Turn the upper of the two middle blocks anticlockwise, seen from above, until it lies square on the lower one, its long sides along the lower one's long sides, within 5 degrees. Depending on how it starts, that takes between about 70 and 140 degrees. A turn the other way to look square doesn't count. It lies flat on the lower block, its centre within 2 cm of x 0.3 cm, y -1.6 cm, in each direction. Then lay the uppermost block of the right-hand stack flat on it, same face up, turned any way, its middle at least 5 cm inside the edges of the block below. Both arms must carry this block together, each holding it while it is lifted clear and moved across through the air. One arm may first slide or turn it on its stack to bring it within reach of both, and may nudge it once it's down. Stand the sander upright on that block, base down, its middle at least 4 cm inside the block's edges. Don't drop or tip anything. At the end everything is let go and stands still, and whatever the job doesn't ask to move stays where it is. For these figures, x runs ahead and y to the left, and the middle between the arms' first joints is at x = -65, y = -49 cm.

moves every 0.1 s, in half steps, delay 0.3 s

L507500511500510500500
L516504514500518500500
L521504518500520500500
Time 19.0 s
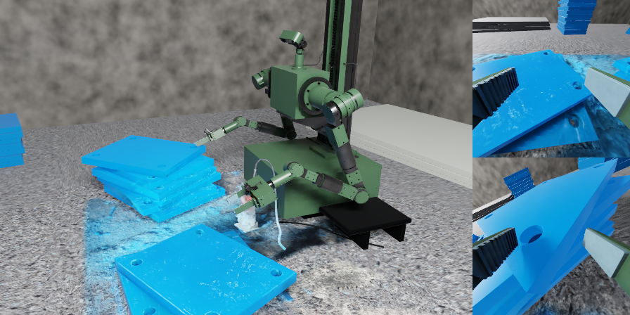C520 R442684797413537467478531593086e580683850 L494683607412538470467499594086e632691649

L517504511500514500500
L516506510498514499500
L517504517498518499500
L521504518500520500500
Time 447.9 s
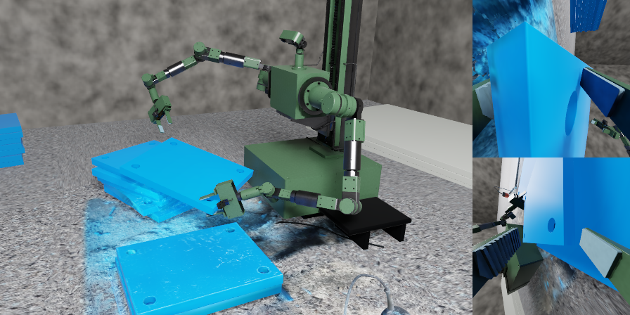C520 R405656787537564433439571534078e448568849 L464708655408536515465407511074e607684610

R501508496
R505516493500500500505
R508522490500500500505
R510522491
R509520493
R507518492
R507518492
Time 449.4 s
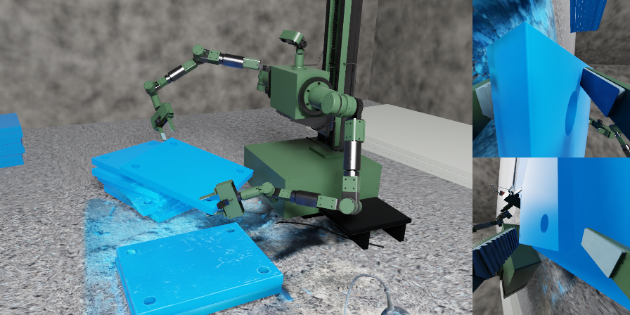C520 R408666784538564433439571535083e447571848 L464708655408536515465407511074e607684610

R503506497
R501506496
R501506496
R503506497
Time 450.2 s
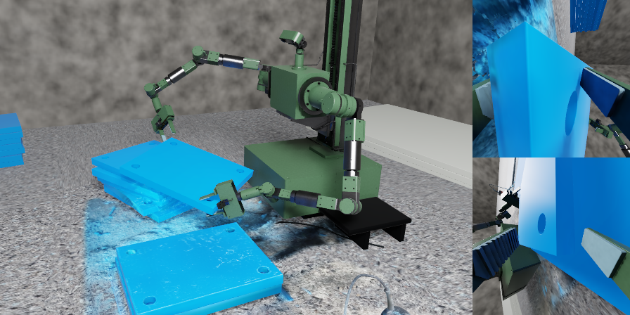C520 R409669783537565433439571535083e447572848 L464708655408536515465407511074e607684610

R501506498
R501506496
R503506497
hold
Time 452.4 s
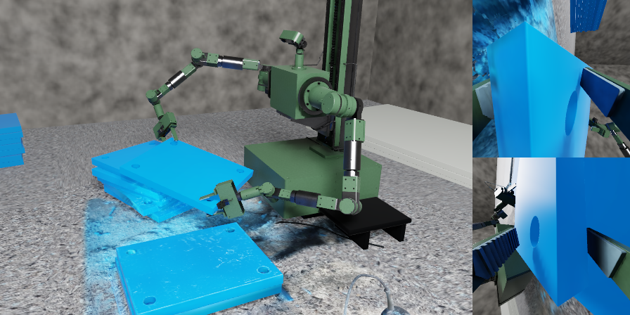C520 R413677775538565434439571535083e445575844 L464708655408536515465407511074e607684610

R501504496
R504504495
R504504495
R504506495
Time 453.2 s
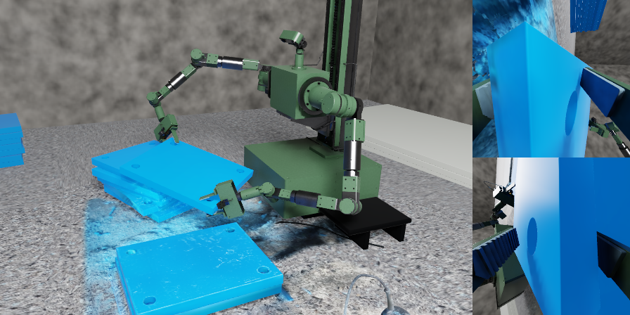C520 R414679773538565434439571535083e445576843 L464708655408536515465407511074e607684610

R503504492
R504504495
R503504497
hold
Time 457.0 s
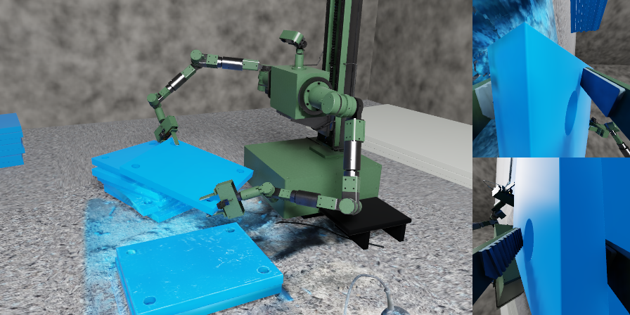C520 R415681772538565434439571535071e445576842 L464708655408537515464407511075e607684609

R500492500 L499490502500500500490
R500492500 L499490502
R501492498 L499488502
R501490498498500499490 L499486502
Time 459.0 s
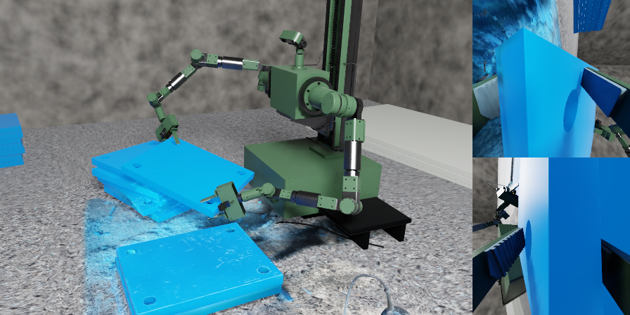C520 R417679772541564435442573535066e445576842 L465711655409539514462408512076e607684609

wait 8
R498502499499500502514
hold
R497500501500500500495
R500498500500500500489
R500500500500500500495
hold
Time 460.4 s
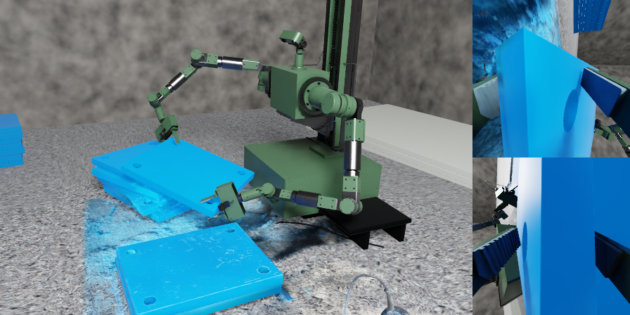C520 R416680772539565435440572535076e445576842 L465711655409539514462408512076e607684609

hold
hold
R500500500500500500511
R500500500500500500511
hold
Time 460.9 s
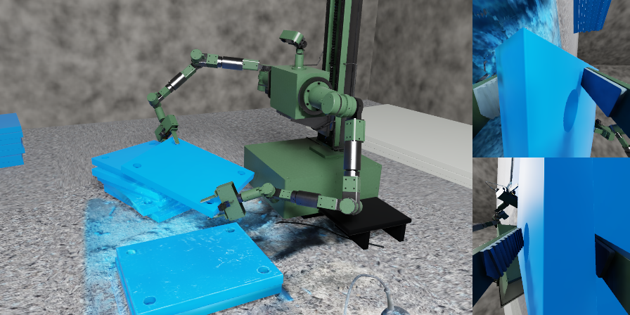C520 R416679771540564434441572535070e445576842 L465711655409539514462408512076e607684609

hold
hold
hold
R500500500500500500506
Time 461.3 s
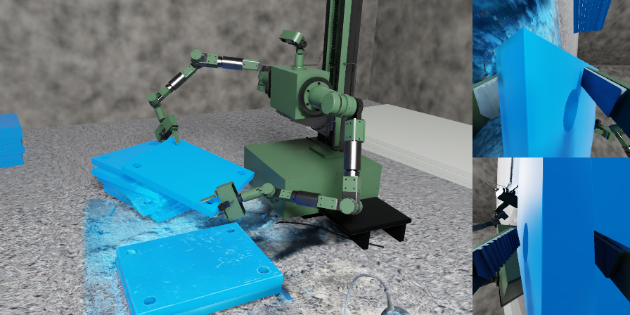C520 R416679771539564434441572535081e445576842 L465711655409539514462408512076e607684609

R500500500500500500506
R500502500 L499498502
L500496500
R500502500 L500494500
R500504500 L500494500
R500504500 L500494500
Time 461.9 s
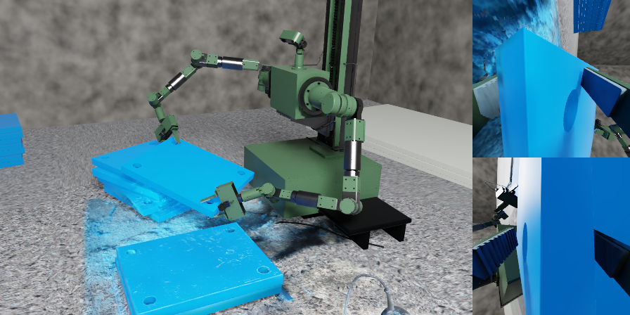C520 R416680772540564435441572535086e445576842 L465711655409539514462408512076e607684609

R499504502 L500494500
L500492500
L499492502
R500502500 L499494502
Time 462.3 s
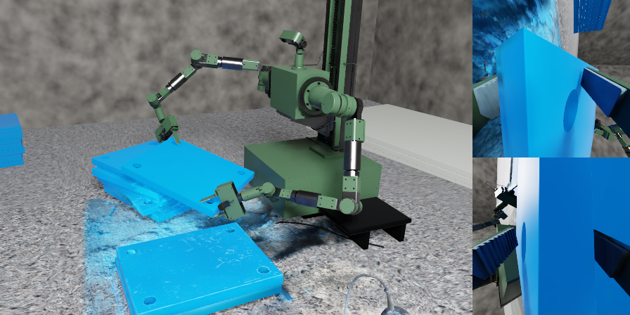C520 R416680772540565435441572535086e444577842 L465711655409540514462408512076e607684609

L499496502
L499496502
L499496502
hold
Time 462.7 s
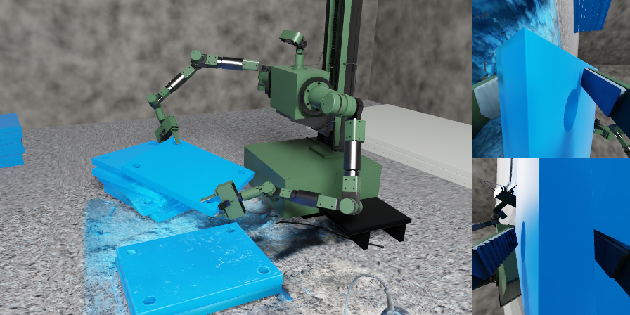C520 R416681772540565435441572535086e444577842 L465710654409540514462408513076e607684608

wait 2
R502498501
R503496499
R504496499501500503494
R505494498501500504494
R503494499499500502491
R503496499500500500493
R500498500500500500489
R500498500500500500491
hold
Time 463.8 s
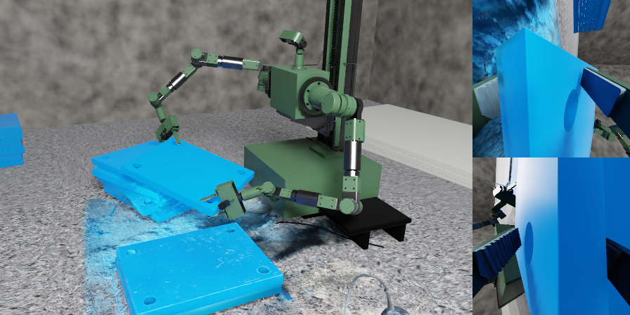C520 R417680771539565435439571535077e445575842 L465710654409540514462408513076e607683608

hold
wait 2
R500500500500500500487
R500500500500500500487
R500500500500500500487
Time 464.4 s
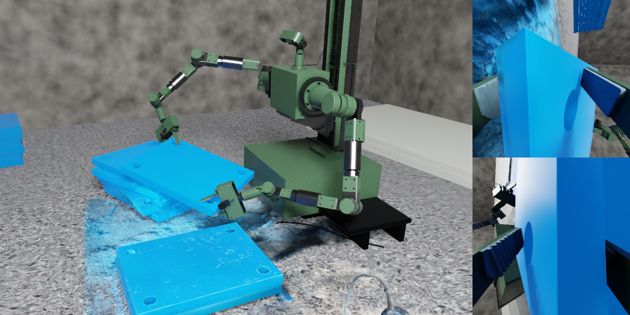C520 R417680771538566435439571536070e445575842 L465710654409540514462408513076e607683608

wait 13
R500498500 L500498500
R500498500 L499496502
R499496497
R499496497 L500496500
R501496498 L497494501
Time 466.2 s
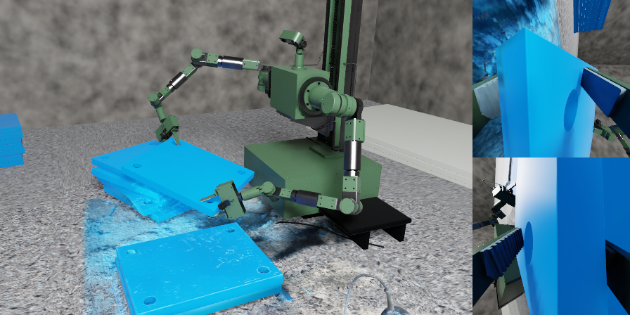C520 R417680771538566435439571536070e445575842 L465710654409540514462409513076e607683608

R501496498 L497494501
R498496499 L499494502
R498494499 L499494504
R501494498 L497492503
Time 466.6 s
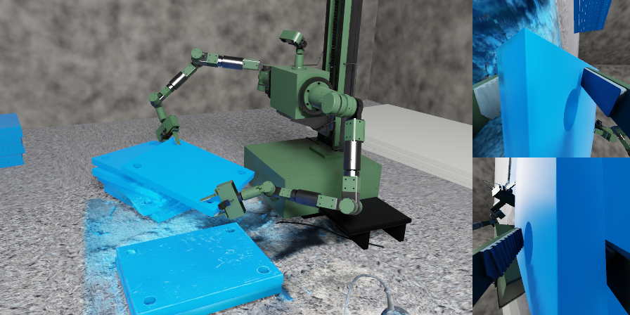C520 R417680771539566435440571536070e445574842 L465710654410540513461409513076e606683608

R501494498 L497492503
R499492497 L497492503
R497492497 L497490503
R498492495 L497490503
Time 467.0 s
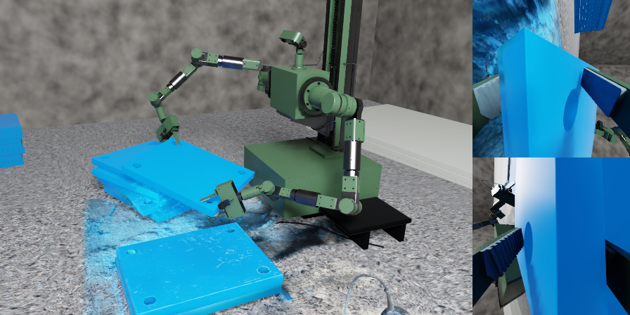C520 R418680771539566436440571537070e445574842 L465710654410541513461409514076e606683608

R500500500500500500460 L500500500500500500490
R500500500500500500460 L500500500500500500490
R499498497500500500460 L506524500
R498498499500500500460 L508526496
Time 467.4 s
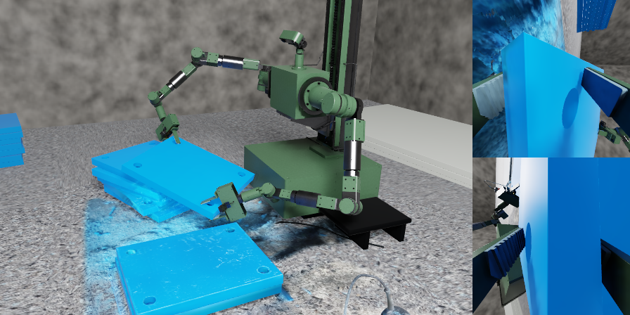C520 R418678771540565435440572536065e445573842 L466713655411543513459410513077e607683608

L508518496
L504508499
L503506499
L501506496
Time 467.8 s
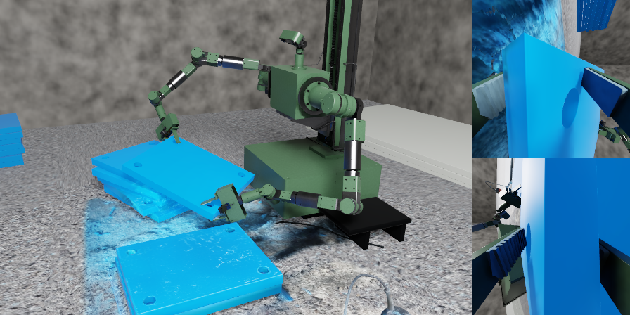C520 R418677771540565435441572536063e445573842 L466714655410541514460409512077e607684608

L501504496
L503504499
L501504498
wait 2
L500500500498500499514
L500500500500500500510
R498500499499500502460
R495506502501500503460
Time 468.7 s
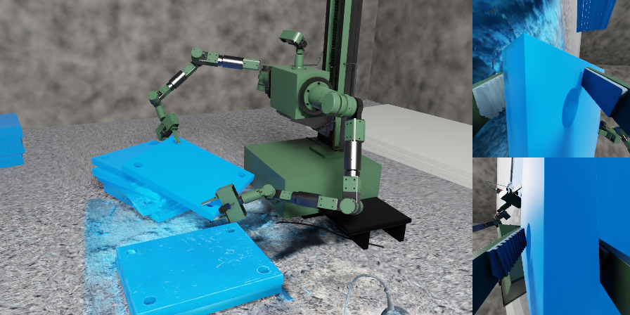C520 R418677770540564435441573535062e445573842 L466715654410542514460410514082e607684609

R497502501501500503460
R497504501501500503460
R497504503
R497506503 L500498500
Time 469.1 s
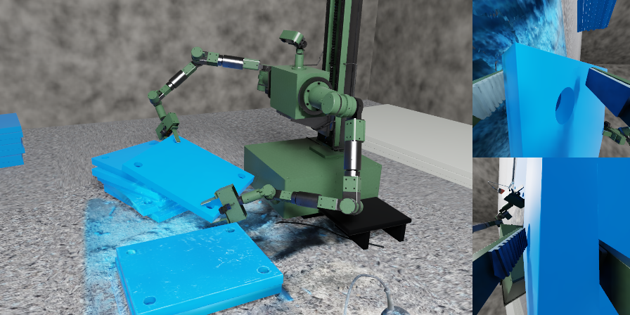C520 R418676770540564434441573535061e445573842 L466715654410542514459410513088e607684609

R497506503 L503496499
R497508503500500500490 L503494499
R495510502 L503492499
R495512502498500499490 L501492496
R496514505 L501490496
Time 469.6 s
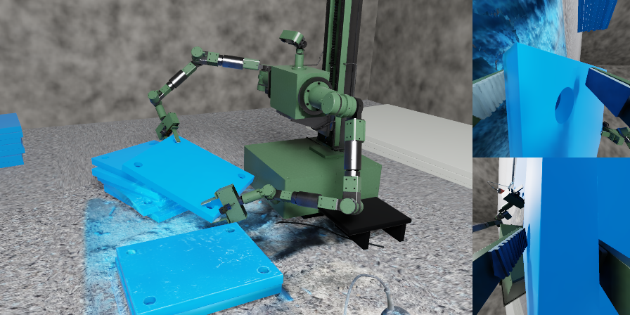C520 R418676770541564434441573535061e445573842 L467715654410542514459410513088e608683608

R496514505 L503490497
R497510503 L503494499
R495512502 L501494498
R494512504500500500490 L501492498
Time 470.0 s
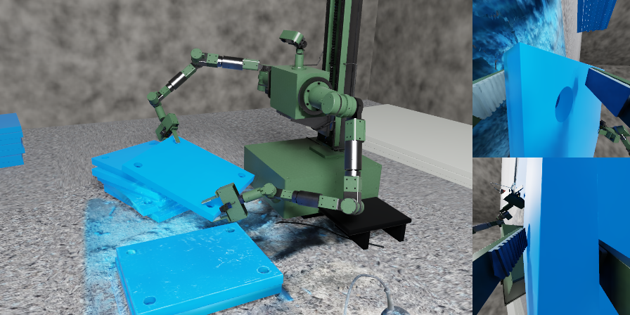C520 R418677770541562433442574533061e445575842 L467713654410542514459410512088e608683607

R497514503 L501492498
R497514503 L501492498
R494514504 L503492499
R494516504 L503492499
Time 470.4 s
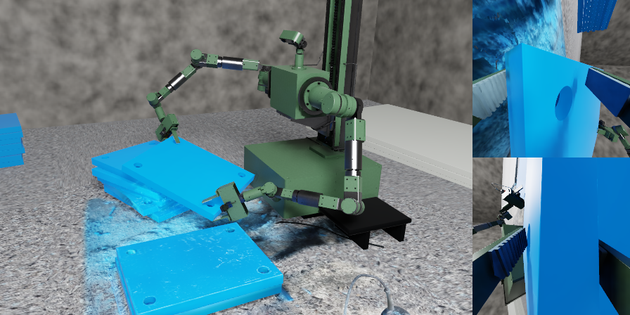C520 R418677770542561433443575533061e445576842 L468712654411543514459410512088e608682606

R497516503500500500490 L501492498
R495518502 L501492498
R494518504 L501492498
R497518503 L501492498
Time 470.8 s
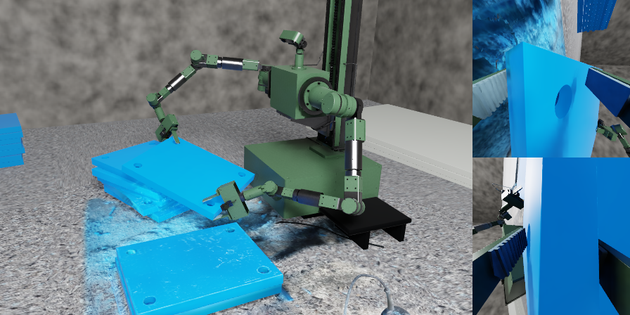C520 R417678770542561433444576533061e444577842 L468711654411543514459410512088e608682606

R497518503 L501492498
R497516503499500502490 L500494500
R497516503 L500496500
R495516502
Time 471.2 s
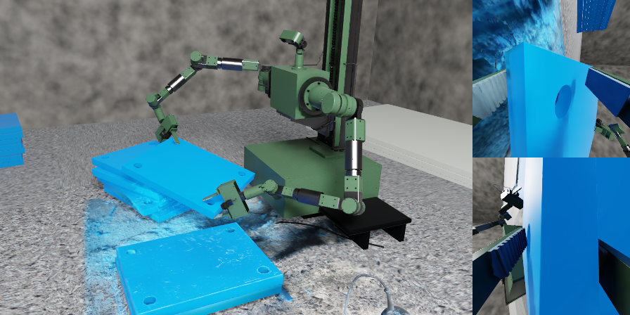C520 R417679771542560432444576533061e444579842 L469709654411543514459410512088e608682605

R497516503
R497514503
R497514501
R497514501
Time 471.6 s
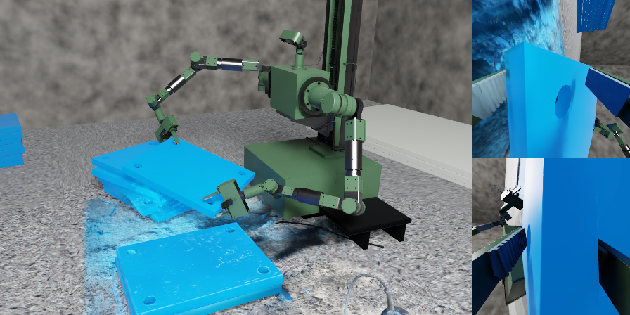C520 R417679771542559432444577532061e444579842 L468709654411543514459410512088e608681604

R497514503
R497514503
R497514503
R497514501
R497514501
R497514503
R497514503
R497512501
R497514501
R497514503 L500500500500502500500
R495516502 L499500502502506501500
R497516503 L499500504502508501500
R497518503 L499502504504510501500
R495520502500500500490 L497502503504510499500
R497522503 L496500505504510499500
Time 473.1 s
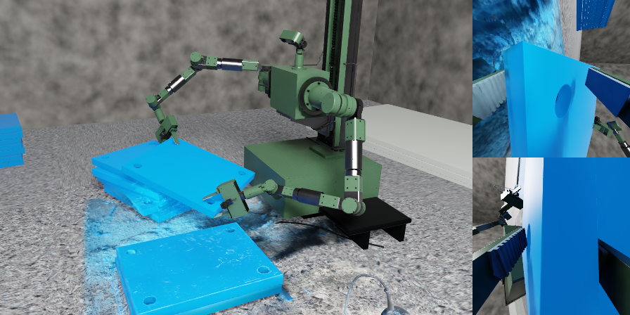C520 R417679771542559432444577532062e444580842 L468709654411542517459410513088e607680602

R497522503 L496500505504512501500
R497520503 L498500506506512500500
R497520503 L497500503506512500500
R497522503 L497500503504512501500
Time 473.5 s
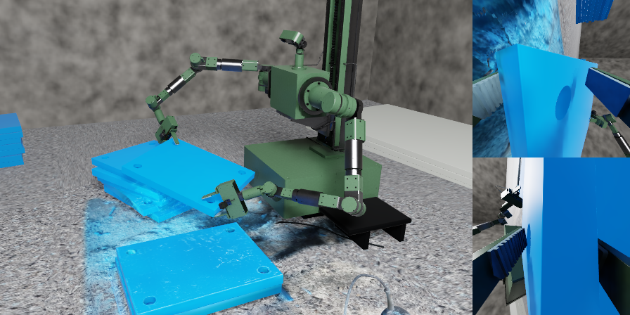C520 R417680771543558431445578532062e444581842 L467708655412540526462409513088e605677597

R497522503 L497498503504512501500
R497522503 L497498503504510499500
R497522501 L497498503504510499500
R497520501 L497498503504510501500
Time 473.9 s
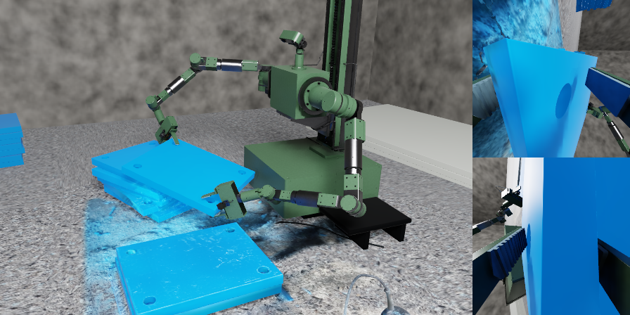C520 R417680771543558431445578532062e444581842 L467708656415539535463408513088e603672591

R497522503 L497498501504508501500
R497522501 L497500501502506501500
R497522503
R495522502
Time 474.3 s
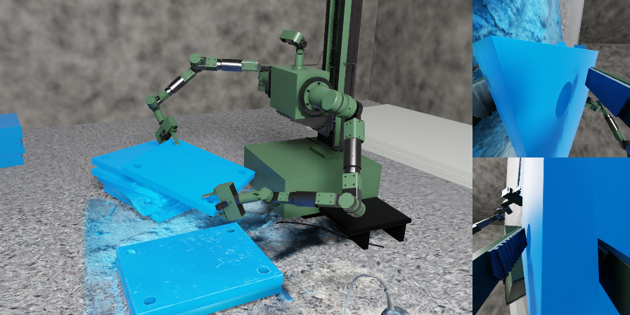C520 R417680771543558431445578532062e444581842 L467708657417538542464408513088e600669587

R497520501
R497520501
R497522501
R497522501
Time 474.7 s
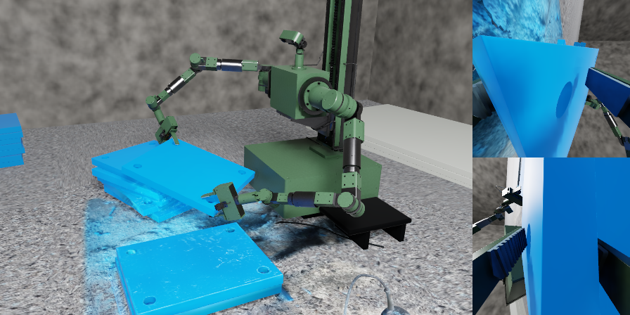C520 R417680771543558431445578532062e444581842 L466708657418538543464407513088e599668586

R495522502
R497520501
R497522501
R495522502
R495522502
R497520501
R497520501
R497522501
R497522503 L499500502
R497522503 L497500503
R497522501 L496502505
R497520501 L497502503
R496520501 L499500504500502500460
R495522502 L499500502500502500460
R497520503 L498498499500500500460
R497520501 L500500500500500500460
R497520501 L499500502500500500460
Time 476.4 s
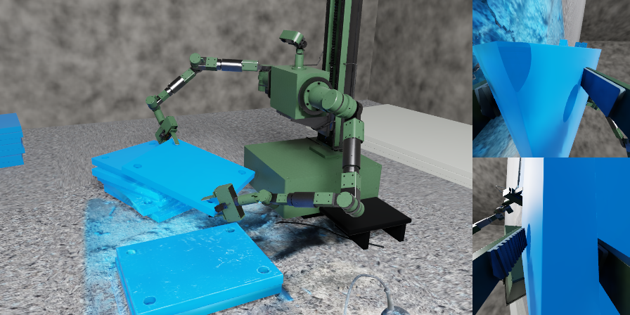C520 R417680771543558431446578532062e444581842 L466710657419539543463408513075e598668586

R496516501499498502519 L500498500
R498514499499498502519 L500496500
R498512499502500501513 L499496502
R501498498 L500496500
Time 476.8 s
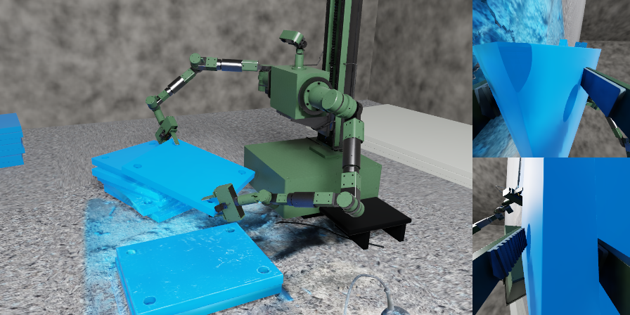C520 R416681771543558431445577531067e444582842 L466709657419539543463408513075e598667585

R503496499 L498494499
R503494499 L499494502
R503494497 L499496502
R503492497 L498496499
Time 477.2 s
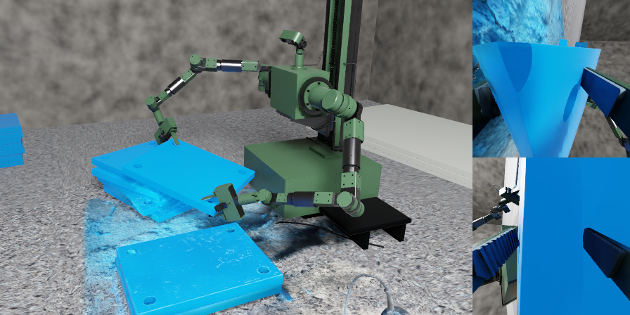C520 R415682771541560432443576532082e444582842 L466709657419539543463408513075e598667585

R503492497 L500494500
R501492498 L499494502
R503494499 L497494501
R503498499 L499496502
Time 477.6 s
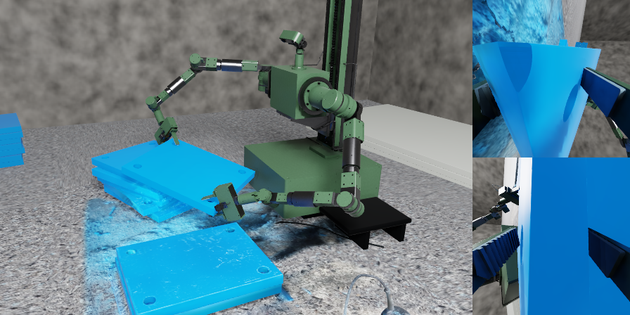C520 R416681771542560432443576532081e444582842 L467709657419539543463408513075e598667585

hold
hold
hold
hold
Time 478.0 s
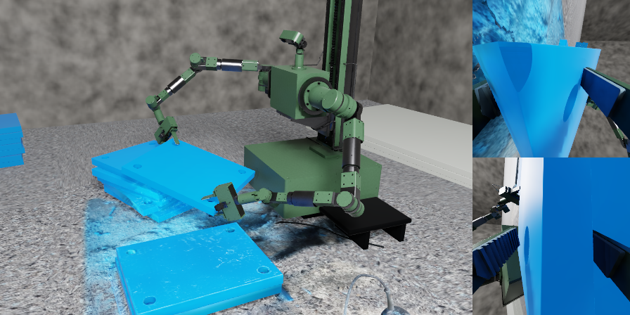C520 R416681771542560432443576532081e444581842 L467709657419539543462408513075e598667585

R503498499
R505496498
R505496498
R503496497
R501498498500500500460
R500498500500500500460
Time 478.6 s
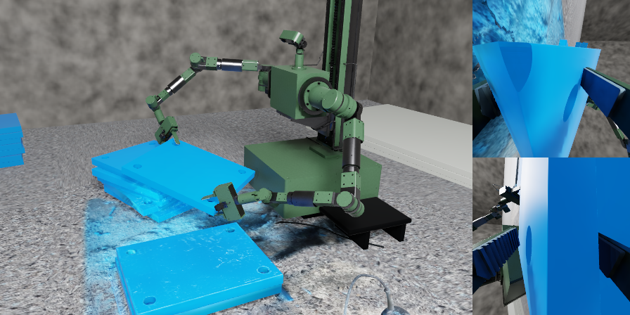C520 R417680770542560432444576532081e444581842 L467709657419539543462408513075e598667585

R500500500500500500460
R502500501500500500460
R502498501500500500460
R500498500500500500460
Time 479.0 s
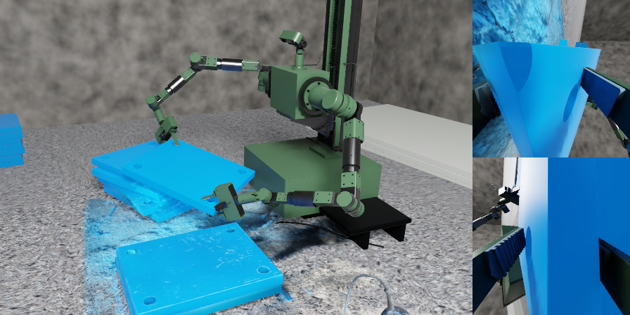C520 R416681770541561432444576533065e444580842 L467709657419539543462408513075e598667585

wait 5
L498500499
R500498500 L498498499
R499496497 L498496499
R499496497 L498496499
R499496497 L497494501
R499494497 L497494501
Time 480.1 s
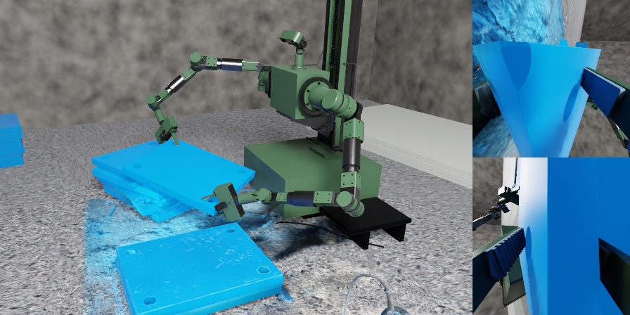C520 R417681770542561432444576534065e444580842 L466709657419540543462408514075e598667585

R499494497 L497494501
R499494497 L499494502
R499492497 L497492501
R497492497 L497492501
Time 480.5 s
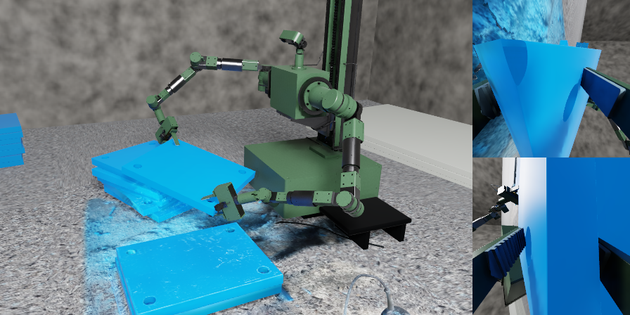C520 R417681771542561433445576534065e444580841 L466709657419540542462409514075e597666584

R498492495 L497492501
R498492495 L497492501
R497492497 L497492501
R497494497 L497494501
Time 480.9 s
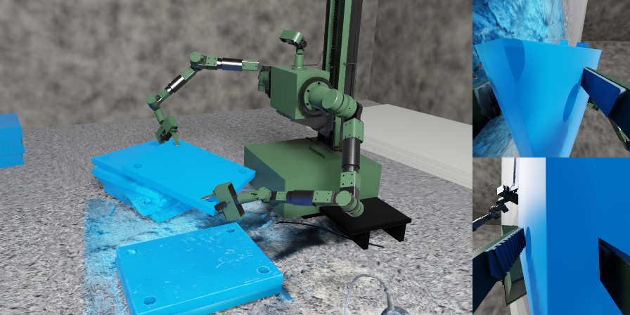C520 R417681771542561433445576535065e444579841 L466709657419541542462409514075e597666584

R498494495 L499494502
R498494495 L499494502
R499496497 L497494501
R497496497 L497494501
R497494497 L499496502
R497494497 L499494502
R497496497 L497494501
R499496496 L497494501
R499494496 L497494501
R497494497 L497494501
R497494497 L499494502
R497494497 L499494502
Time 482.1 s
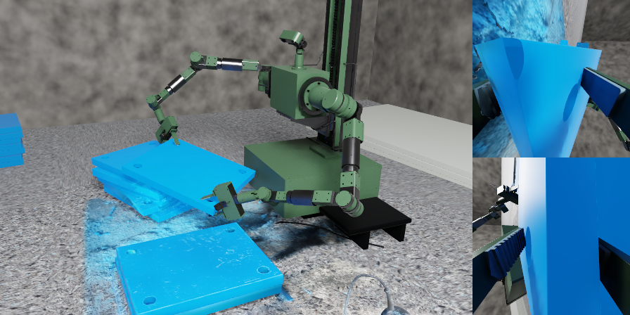C520 R417680771542561433445576535065e444579841 L466708657419541542461409514076e597666584

R498494495 L497494501
R498494495 L497494501
R497494497 L497492501
R497492497 L497492501
R496490494 L497490501
R496490494 L497490503
R498492495 L497490501
R498492495 L497490501
R500500500500500500490 L500500500500500500490
R500500500500500500460 L500500500500500500460
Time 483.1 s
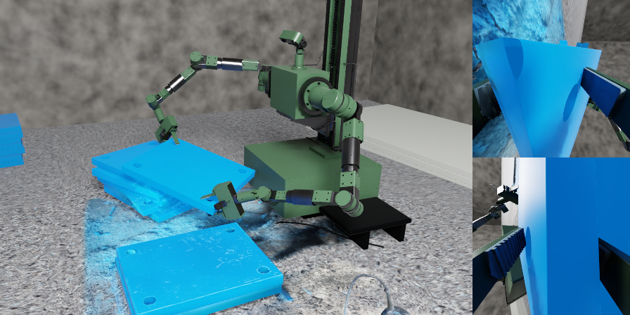C520 R417679771542561433445576535064e444579841 L466708657419541542461409514076e597666584

R499510504502500501460 L509524499498500495460
R501512504499500502460 L507520498499500497460
R501510504 L505514498
R497506501 L503510497
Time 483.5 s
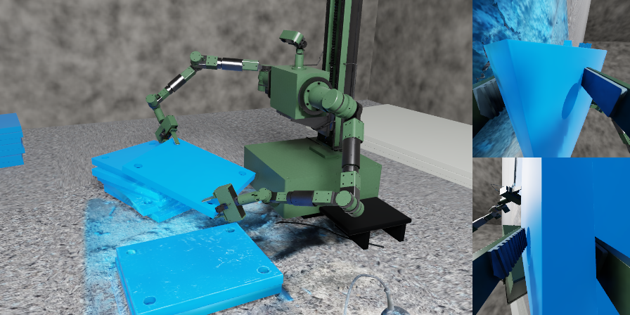C520 R417679770543561433445576534061e444579841 L467711657420543542459410514077e597666584

R497506501 L501506496
R497504501 L501506498
R497504501 L501506498
R497504501 L501506498
